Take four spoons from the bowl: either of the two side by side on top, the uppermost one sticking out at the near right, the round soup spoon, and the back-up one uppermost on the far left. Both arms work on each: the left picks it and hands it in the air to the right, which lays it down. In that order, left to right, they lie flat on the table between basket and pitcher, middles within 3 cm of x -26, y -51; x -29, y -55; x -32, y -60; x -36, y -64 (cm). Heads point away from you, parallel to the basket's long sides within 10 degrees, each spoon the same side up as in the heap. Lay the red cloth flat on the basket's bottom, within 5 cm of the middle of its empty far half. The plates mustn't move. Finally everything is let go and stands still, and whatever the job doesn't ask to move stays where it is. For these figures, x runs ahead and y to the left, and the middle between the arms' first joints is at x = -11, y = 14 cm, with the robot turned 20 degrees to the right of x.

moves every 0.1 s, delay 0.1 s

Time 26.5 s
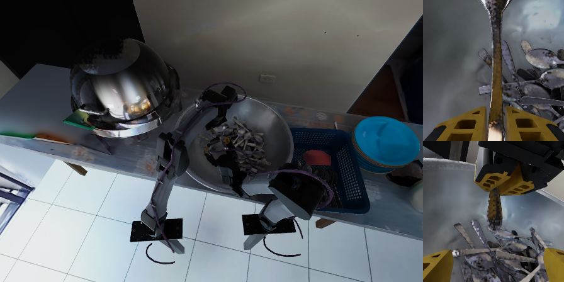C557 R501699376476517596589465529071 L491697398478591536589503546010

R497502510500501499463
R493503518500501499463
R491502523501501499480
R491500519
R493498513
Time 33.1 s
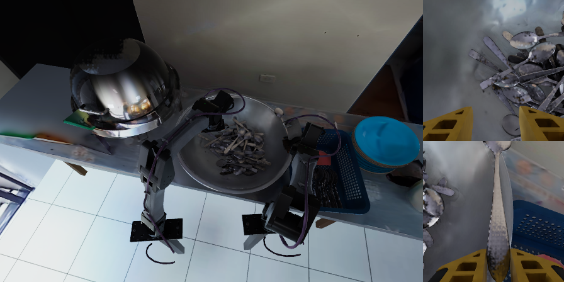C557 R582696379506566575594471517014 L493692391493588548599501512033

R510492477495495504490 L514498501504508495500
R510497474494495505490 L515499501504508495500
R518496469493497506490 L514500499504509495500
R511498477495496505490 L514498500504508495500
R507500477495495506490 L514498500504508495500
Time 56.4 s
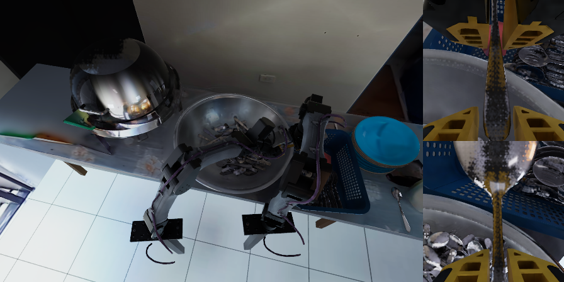C557 R583694367509599512521509403009 L568697365579558518520503402023

R497501500
R497501500 L492487497
R498501500 L485474495
R498501500 L483469495
R511504494497495504490 L485466496502502499500
R525507489493490506490 L487471499504504499500
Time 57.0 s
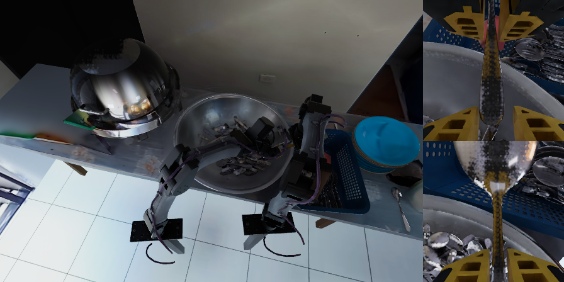C557 R583694367509599512521509403009 L565695363578561517520502402023

R532508486492488507490 L489480500503506501500
R534507481491484506490 L490485501503507502500
R529504476490481506490 L491484500503508501500
R530502474490480506490 L493484500503508500500
R519502478492484506490 L495486498502507499500
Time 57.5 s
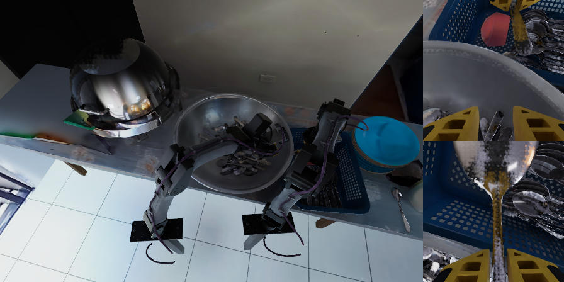C557 R598697363504600505529504404009 L561693364575564516517505402023

R519502476492484506490 L495486499502508499500
R521502474492483505490 L494486499502508500500
R529501472492483505490 L493487500502509500500
R522502475493486504490 L495488500501507499500
R521502474493485504490 L495492500501508500500
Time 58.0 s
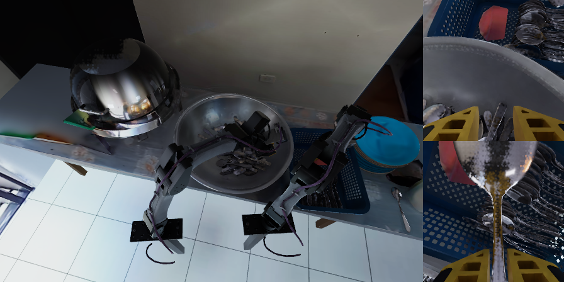C557 R611698355500600500541499409009 L559693365574566514512508401023

R523501473493484503490 L494495499500508501500
R530501470493483503490 L493496500500508501500
R524502473493486503490 L495497500500507501500
R522503473493485503490 L494502500500507501500
R522503473494484504490 L495503501500508502500
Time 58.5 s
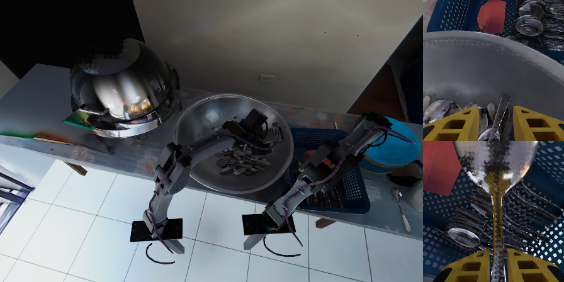C557 R623699347500600496552496415009 L556693365572568512507510401023

R529503470494483504490 L494506501499508502500
R522502473495486503490 L495505501498507502500
R521504473495485504490 L495510501498507502500
R522505474496483504490 L495513501498508503500
R529506473496482504490 L494517502497508504500
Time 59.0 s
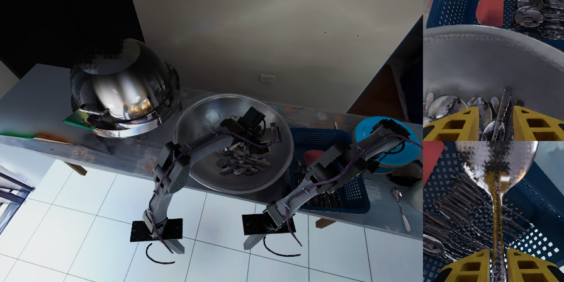C557 R634700339501600493563494423009 L553694366570570510502512401023

R521507475496485504490 L495515501497507503500
R521508475497484505490 L495516501497507503500
R522509477498481505490 L494515500497508503500
R529511475499480505490 L493518501497509504500
R519511478499484506490 L495516501496507503500
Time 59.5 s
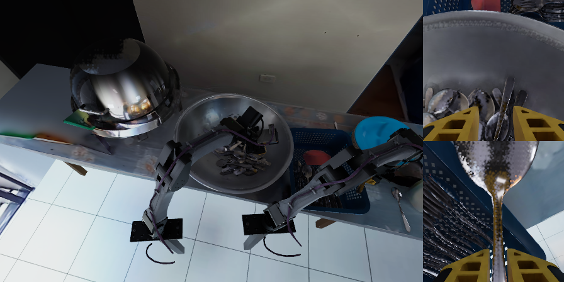C557 R646702330501600493574494433009 L551698368567574507496513401023

R517515479500482507490 L494517501496507503500
R517518481502479508490 L493518501496508504500
R517518483503479508490 L493517501496508503500
R516527483504478510490 L491521502496509504500
R513532485506475512490 L488525501496510505500
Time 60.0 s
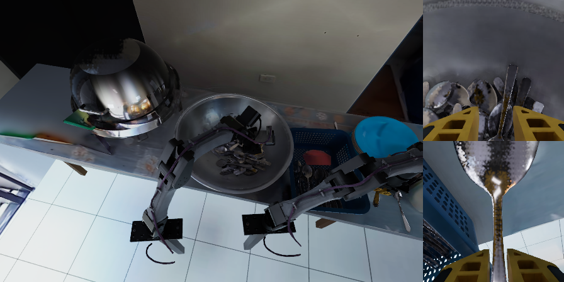C557 R658709322500600493585497448009 L548703370563577504491513401023

R506525493506479511490 L492520500496509504500
R500530497507478513490 L491522500496509504500
R496533501508477515490 L490522500496510504500
R493526502508482513490 L492518499496508503500
R488529503508483514490 L492519499495508503500
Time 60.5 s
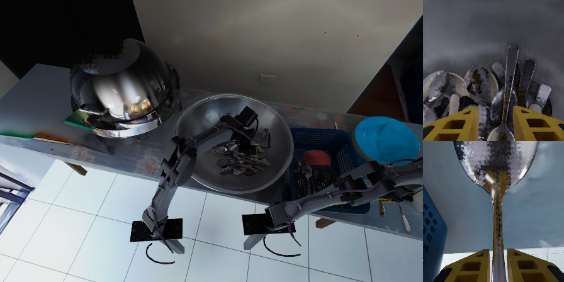C557 R664720319493600497595506469009 L544709372558581501483513402023

R484526503507485514490 L493517498495508503500
R484526505507485514490 L493517498495508502500
R484525505506487513490 L493516498495507502500
R484522503505491511490 L493515497494506502500
R486516502505494509490 L494514496494506502500
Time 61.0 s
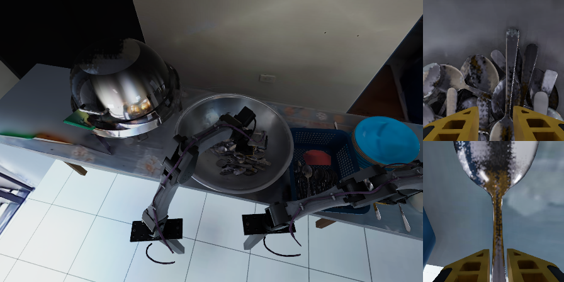C557 R664730320484599500598516484009 L541713373555584498477513404023

R486515502504496508490 L496513496494506501500
R487518501504497508490 L496513496494505501500
R487520501503498508490 L496512496494505501500
R488520501503498507490 L496512496494505501500
R489521501503498507490 L496512496494505500500
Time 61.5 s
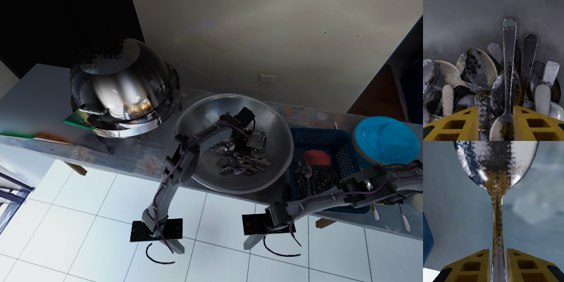C557 R663732320482598501598517487009 L540716373552585497473513404023

R489519501503498506491 L496511496494504500500
R490515501503498506490 L497509496494504500500
R489512501503498506490 L497509495493503500500
R489510501503499506490 L498509494493503500500
R489510501503499506490 L498508494493502500500
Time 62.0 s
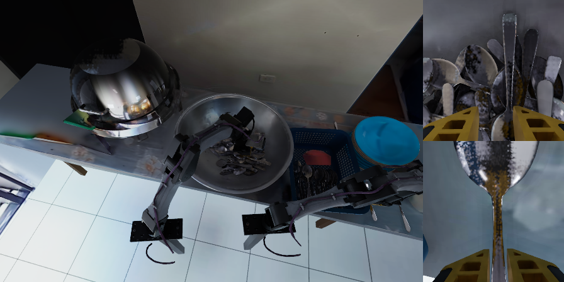C557 R663735320482598501598518487009 L539717374551586496471513405023

R489510500503499506490 L499508494493502499500
R490508500503499506490 L499507495494502499500
R493505500502499504490 L499504496496501499500
R495503499501499503490 L500500497
R496501499 L501498499
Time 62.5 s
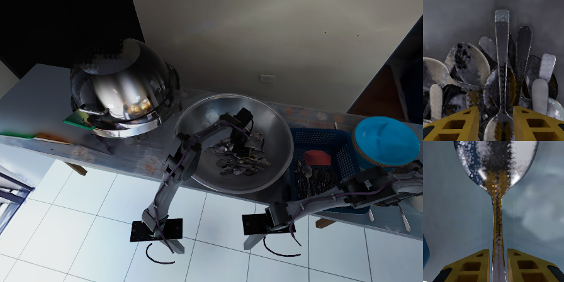C557 R661737320479598503597522489009 L539719373551585490470507405023

R497500499
R497500499
R497499499
R497499499
R497499499
R497499499
R498499499
hold
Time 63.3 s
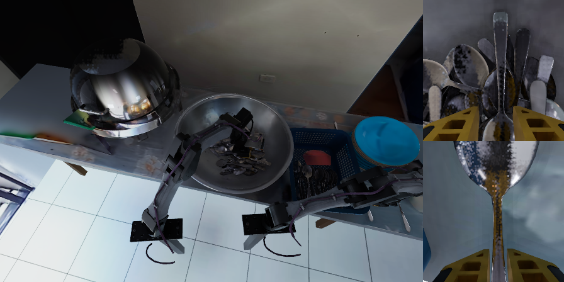C557 R661738320478597504597523490009 L539719373552585489469507405023

hold
hold
hold
hold
R501500500500500499514 L501502499500500501500
R501500500500500499514 L503506498
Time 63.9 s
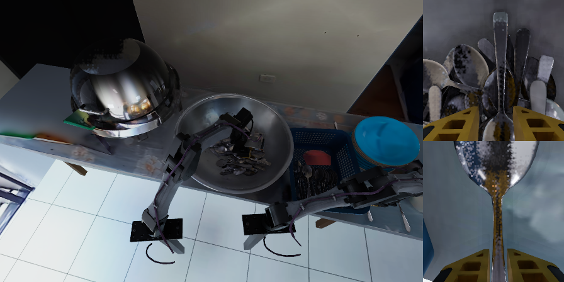C557 R660738320477597504597524490010 L539719373552585489469507405023

R501487500500500499512 L504509497499500502500
R501475500 L506512496
R506461503499507495500 L506516497498500503500
R512452506499513490500 L507519497497500503500
R511449509499518487500 L508520496497500503500
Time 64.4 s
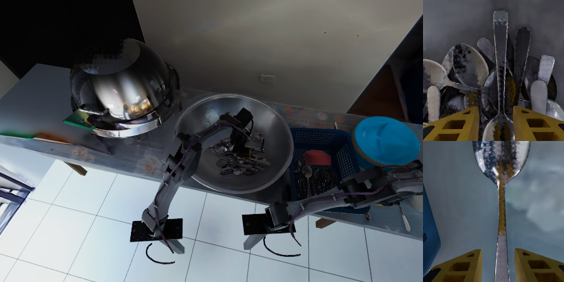C557 R661733320477597504597523488022 L539720373552585489469506405023

R510442513498522485500 L508519494497501503500
R507435516498523483500 L508517493497501503500
R504434518498522482500 L509515494497500503500
R502441519498518484500 L507515494497500503500
R498453516498516487500 L507515493497500503500
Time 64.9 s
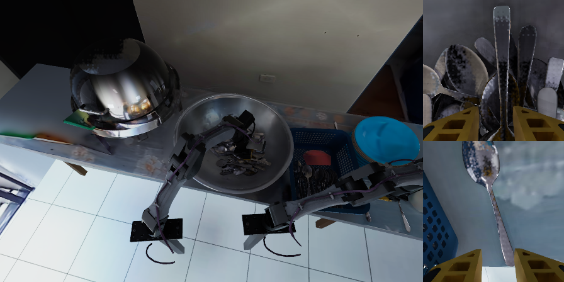C557 R663720323488599505593512465022 L541724373550586487468504405023

R496464512498514490500 L506516493497500504500
R495470509498512492500 L506516493497500504500
R497470508499510491500 L506515493497500503500
R498469508499508491500 L504514493497499503500
R498469508499507491500 L504513493497499503500
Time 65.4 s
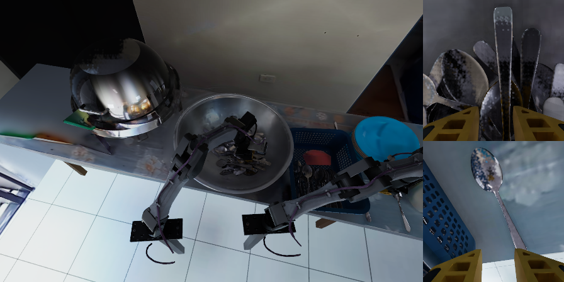C557 R661714327492600504587509452022 L543727372549586486468503405023

R498469508499507490500 L504514493497499504500
R498469508499506491500 L505515493497500504500
R498470507499505491500 L504514493498500503500
R501472506500504491500 L503513493498500503500
R502473505500503490500 L502513493498500503500
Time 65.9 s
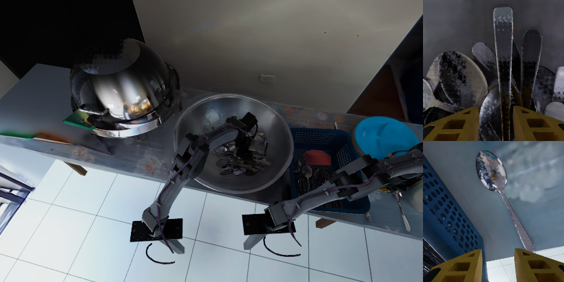C557 R659712329493600503584508447022 L543728372549586485468502405023

R503473504500502490500 L502513493498499503500
R503474504500501490500 L502513493498499503500
R503475504500501491500 L502513493498500503500
R503476504500501491500 L501512494498500503500
R504478504500500492500 L499510497499500503500
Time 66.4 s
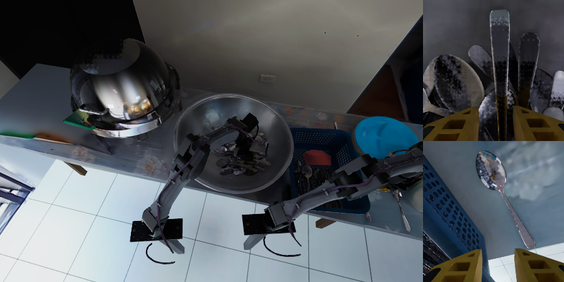C557 R659710329495600503583506445022 L544729371548586484468501405023

R504484503501500493500 L498505500
R504493501501501496500 L497503501
R505500500 L497504501
R505504500 L498503501
R504504500 L498503501
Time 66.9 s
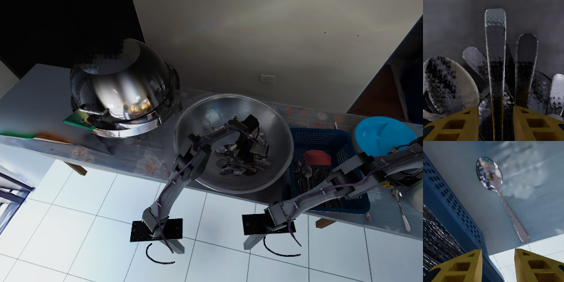C557 R659704330501600503583501445022 L544730370548586484468500405023

R503504500 L498503501
R502504500 L498503501
R501503500 L498503501
R500503500 L499503501
R500503499 L499502501
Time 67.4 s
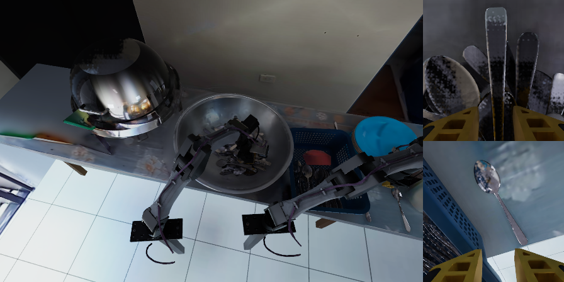C557 R660704330502600503583500445022 L544730370547587484468500405023

R500503500 L499502501
R500503500
R499503501
R500503500
R500503500
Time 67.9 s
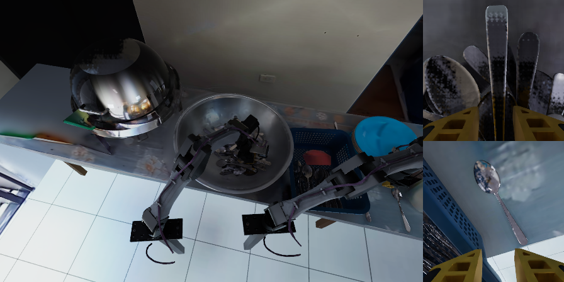C557 R660704330502600503583500445022 L544730370547587484468500405023

R500502500
R500502500
R487498507498504502515 L500501500500500500477
R475494514497508504515 L500501500500500500477
R469492517497509504508 L499501498499500500491
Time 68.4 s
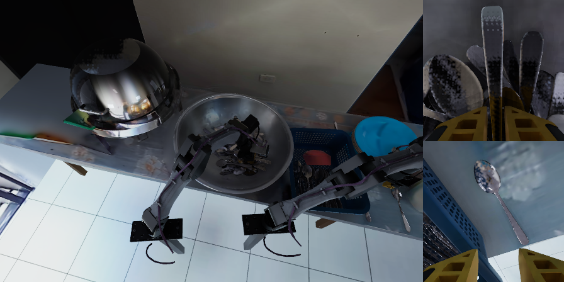C557 R659705331501600503582501443032 L544730371547587485468501405009

R462483521498511503500 L499501498499500500491
R457475518498513502500 L499501498499500500492
R460469513499514500500 L499501498
R458468513499514500500 L495498499499500502491
R455472513499515501500 L491496500500500505492
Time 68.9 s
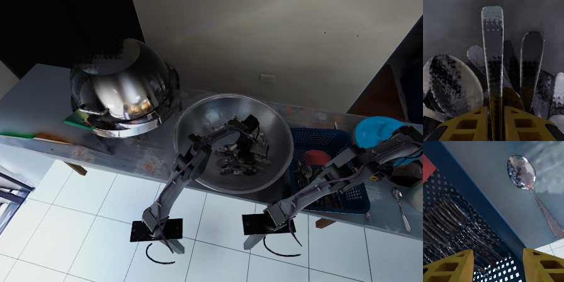C557 R647705340496600500575503434036 L544730371547587485468501405009

R457477511498514502500 L489495501500500506492
R455477512499515503500 L487490500500500505492
R455477512499515502500 L487486500500500504492
R456477509500514502500 L488484501
R454476510500515502500 L489470501503501497492
